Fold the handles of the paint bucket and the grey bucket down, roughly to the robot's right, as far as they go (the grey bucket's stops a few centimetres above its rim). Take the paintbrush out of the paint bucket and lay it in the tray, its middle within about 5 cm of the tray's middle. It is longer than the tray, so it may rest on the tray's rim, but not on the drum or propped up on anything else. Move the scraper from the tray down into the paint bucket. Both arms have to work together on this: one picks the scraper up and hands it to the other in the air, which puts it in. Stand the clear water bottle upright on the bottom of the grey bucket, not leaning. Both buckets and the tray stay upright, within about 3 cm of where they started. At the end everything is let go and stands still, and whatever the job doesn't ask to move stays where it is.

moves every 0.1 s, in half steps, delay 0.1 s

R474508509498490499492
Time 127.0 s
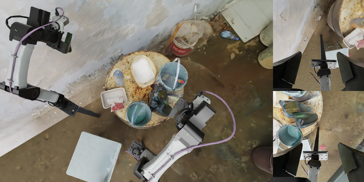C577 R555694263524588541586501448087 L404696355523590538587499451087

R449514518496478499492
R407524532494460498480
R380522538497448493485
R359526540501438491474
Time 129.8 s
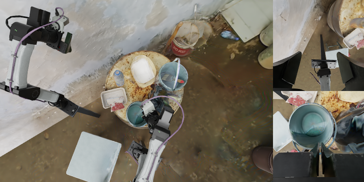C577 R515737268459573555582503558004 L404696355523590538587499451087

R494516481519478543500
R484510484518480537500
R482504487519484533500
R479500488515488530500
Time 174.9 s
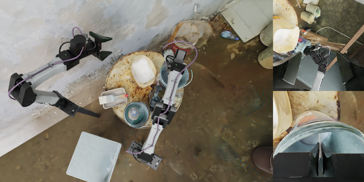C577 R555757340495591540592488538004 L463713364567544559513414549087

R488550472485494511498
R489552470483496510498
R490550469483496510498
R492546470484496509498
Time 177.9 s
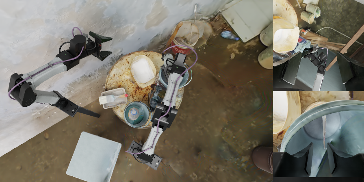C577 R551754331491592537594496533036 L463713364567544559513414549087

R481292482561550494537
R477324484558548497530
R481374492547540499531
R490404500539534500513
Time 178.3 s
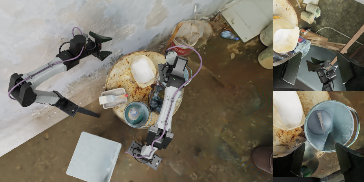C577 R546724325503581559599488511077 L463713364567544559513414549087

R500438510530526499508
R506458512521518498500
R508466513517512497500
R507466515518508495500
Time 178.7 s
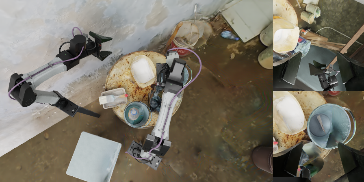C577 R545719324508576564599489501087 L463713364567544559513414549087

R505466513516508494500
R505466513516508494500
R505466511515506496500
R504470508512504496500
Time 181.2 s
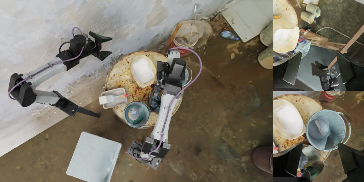C577 R546714326512571569599487496087 L463713364567544559513414549087

done
